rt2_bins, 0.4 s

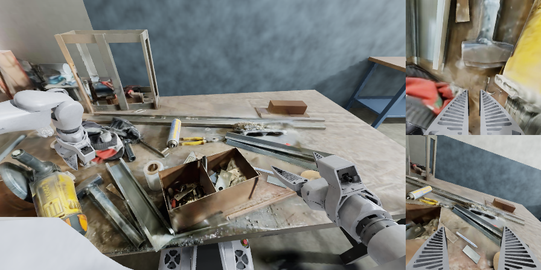R 114 -256 239, 92 1 -38, 14 -94 31, 119. L 241 550 75, 12 37 -92, -85 52 10, 24. Base. Camera -221 24 620, 78 0 -63, 0 -100 1

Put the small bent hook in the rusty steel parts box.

0 128 128 128 128 128 128 3 116 136 119 145 126 187 204 128 128 128
